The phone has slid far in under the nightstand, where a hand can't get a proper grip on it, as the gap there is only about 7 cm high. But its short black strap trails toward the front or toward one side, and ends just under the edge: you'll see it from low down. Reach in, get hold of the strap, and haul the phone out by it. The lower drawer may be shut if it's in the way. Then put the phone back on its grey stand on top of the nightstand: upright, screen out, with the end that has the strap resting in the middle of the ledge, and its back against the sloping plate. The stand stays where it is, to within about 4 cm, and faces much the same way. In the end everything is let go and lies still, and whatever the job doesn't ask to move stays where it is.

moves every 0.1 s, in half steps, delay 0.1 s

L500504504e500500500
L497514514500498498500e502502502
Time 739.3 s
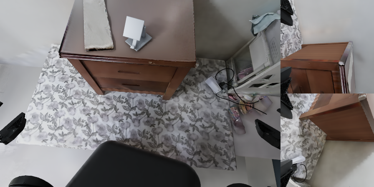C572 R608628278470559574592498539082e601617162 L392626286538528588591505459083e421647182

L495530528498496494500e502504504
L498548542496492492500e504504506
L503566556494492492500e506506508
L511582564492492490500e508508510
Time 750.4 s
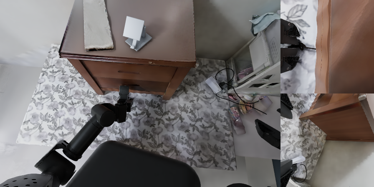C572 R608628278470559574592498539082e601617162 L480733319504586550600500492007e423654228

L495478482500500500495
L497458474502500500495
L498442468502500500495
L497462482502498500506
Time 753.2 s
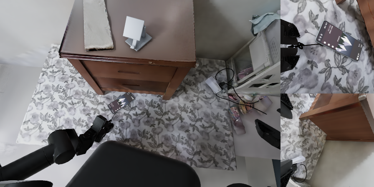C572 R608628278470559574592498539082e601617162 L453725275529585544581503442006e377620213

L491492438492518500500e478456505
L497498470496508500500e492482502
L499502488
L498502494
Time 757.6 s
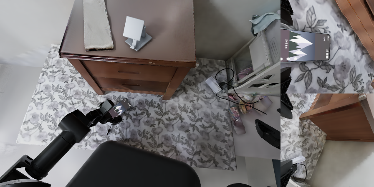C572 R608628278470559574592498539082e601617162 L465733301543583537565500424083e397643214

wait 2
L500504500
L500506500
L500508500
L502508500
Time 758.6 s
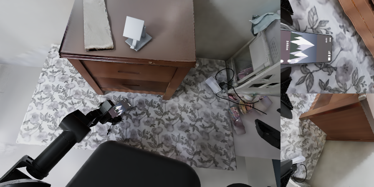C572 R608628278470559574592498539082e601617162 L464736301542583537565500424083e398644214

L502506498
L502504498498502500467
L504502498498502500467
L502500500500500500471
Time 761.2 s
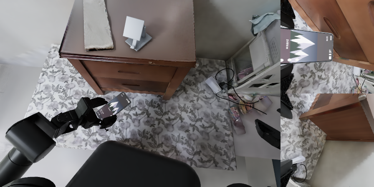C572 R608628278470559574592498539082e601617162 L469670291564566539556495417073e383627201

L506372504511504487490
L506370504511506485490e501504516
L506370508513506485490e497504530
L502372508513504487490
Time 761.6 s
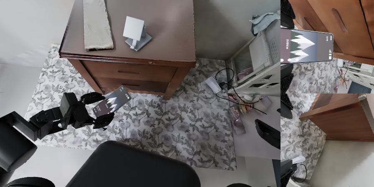C572 R608628278470559574592498539082e601617162 L471646290572557539552493415073e383628204

L504370506513504487490
L506368508515504487490
L506370510515504487490e462450554
L507372514514504489490e440410549
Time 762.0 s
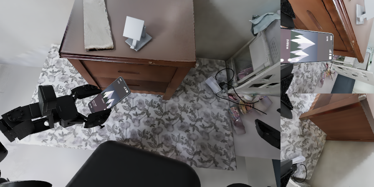C572 R608628278470559574592498539082e601617162 L474622290579547540548494413073e380625215

L509378516508502494490
L517380523506500496490
L521382527
L521400527
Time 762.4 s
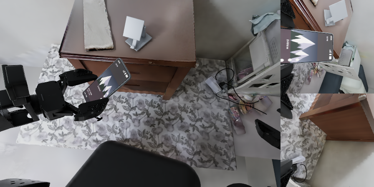C572 R608628278470559574592498539082e601617162 L477598293581542541547494412073e371602223

L519412525
L513438517
L507458512
L504480504
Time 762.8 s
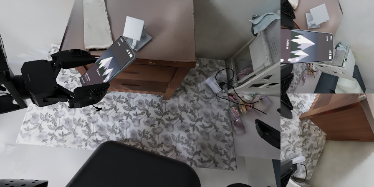C572 R608628278470559574592498539082e601617162 L480585297581542541548495412073e367581225

L502488502
L502494498
L502494498
L502494498
L502494498
L502496500
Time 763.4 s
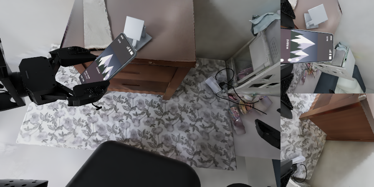C572 R608628278470559574592498539082e601617162 L480584297581542541548495412073e367578225

hold
hold
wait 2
L498498508502496500490e500498500
L493498530504488502490e500488500
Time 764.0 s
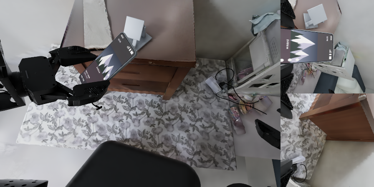C572 R608628278470559574592498539082e601617162 L480584298581542542548496412073e367578225

L489498561508480504490e502472504
L486498587512472503490e506458510
L485498607516466505490e509448518
L487500615518466505490e515440531
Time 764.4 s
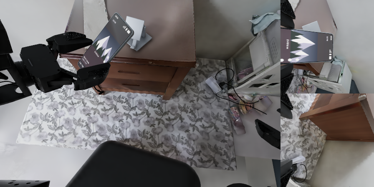C572 R608628278470559574592498539082e601617162 L478582312572539558562504421073e368572227

L497500614520466505490e522438545
L509500608520466503490e531442561
L526504593520470499490e538450576
L542508578520476493490e544464586
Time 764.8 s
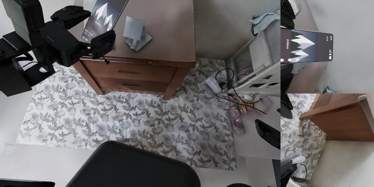C572 R608628278470559574592498539082e601617162 L478579337551527582581518444073e375559238

L557516559516480489490e550478594
L566522541509482484490e557492597
L571528523505486480490e557508595
L567532511501490476490e554522586
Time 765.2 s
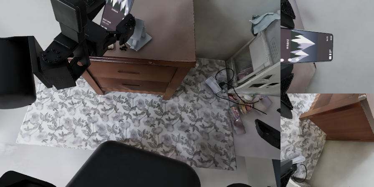C572 R608628278470559574592498539082e601617162 L490580347541513590590513458073e385556256

L558536499497492476490e550528574
L548534496495492478490e545530560
L536528492493494484490e534528544
L522518495496496490490e519518525
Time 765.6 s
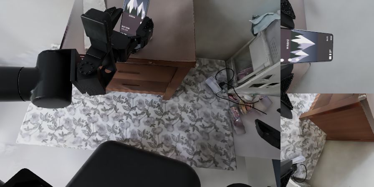C572 R608628278470559574592498539082e601617162 L500586346537509592593498463073e393560268

L508506498e508508510
hold
hold
hold
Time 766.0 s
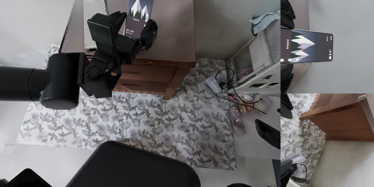C572 R608628278470559574592498539082e601617162 L501587346537509593593496464073e395562270

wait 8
L500504502
L500506502
L500506502
L502508500
L502510500
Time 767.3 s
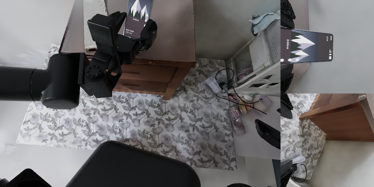C572 R608628278470559574592498539082e601617162 L501587346537509593593496464073e395562271

L500510500
L500510502
L500510502
L500510502
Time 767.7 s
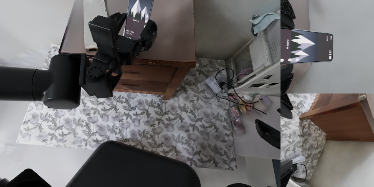C572 R608628278470559574592498539082e601617162 L501588347537509593593496464073e395563271

L500510500
L502510498
L502510498
L500512496
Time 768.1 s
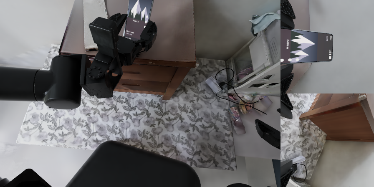C572 R608628278470559574592498539082e601617162 L501589346537508593593496464073e395563271

L500514496
L500514496
L498514496496500502490
L500514496
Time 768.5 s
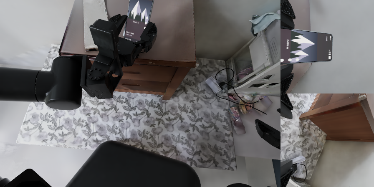C572 R608628278470559574592498539082e601617162 L501590346537508593593495464073e395564271

L500512496
L500512496496500502490
L498514496
L500512496
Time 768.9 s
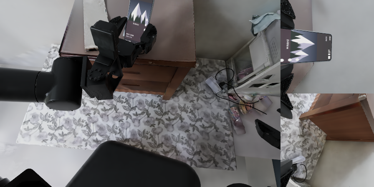C572 R608628278470559574592498539082e601617162 L501592346536510593593495464073e395564271

L500508496
L500506498
L500506498
L500506498
L500506498
L500504498
hold
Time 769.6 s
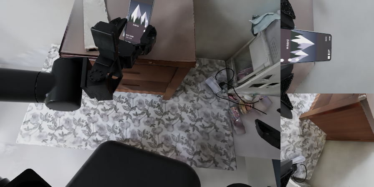C572 R608628278470559574592498539082e601617162 L501592345536511593593496464073e395564271

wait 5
L500504502496502502490
L502506502492502502490
L502506504492500504490
L502506504492500504490
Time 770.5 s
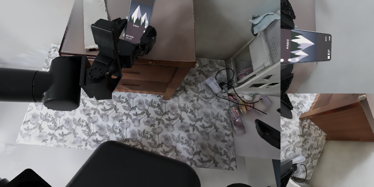C572 R608628278470559574592498539082e601617162 L501593346537515592593496463073e395563271

L502504502494500502514
L502502502498500500510
L502500500500500500508
L502498500500500500506
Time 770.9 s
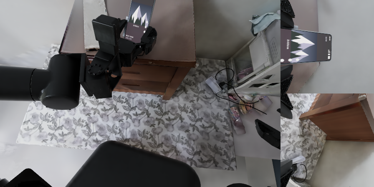C572 R608628278470559574592498539082e601617162 L501594346537518591593495464080e395562271

hold
hold
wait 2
L498492496
L496486490
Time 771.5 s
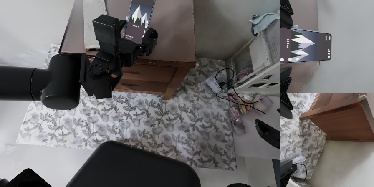C572 R608628278470559574592498539082e601617162 L501594346537518591593495463082e395561270

L489466476
L480450467
L468432461
L458424458
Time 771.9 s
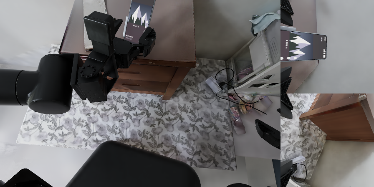C572 R608628278470559574592498539082e601617162 L497586340536519591593496464082e391559265

L464436466
L475450475
L487476489
L496488496
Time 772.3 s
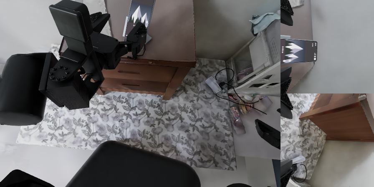C572 R608628278470559574592498539082e601617162 L492576335536518591593495464082e385556257

hold
hold
hold
hold
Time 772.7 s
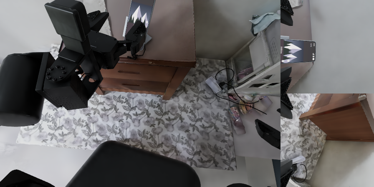C572 R608628278470559574592498539082e601617162 L492576335537518591593495464082e384556256

hold
hold
hold
hold
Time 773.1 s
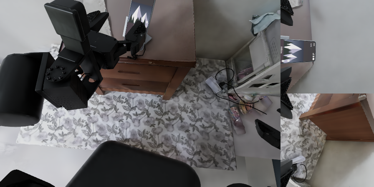C572 R608628278470559574592498539082e601617162 L492576335537518591593495464082e384556256

hold
hold
hold
hold
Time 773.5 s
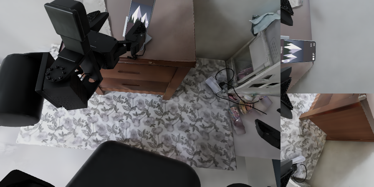C572 R608628278470559574592498539082e601617162 L492576335537518591593495464082e384556256

done
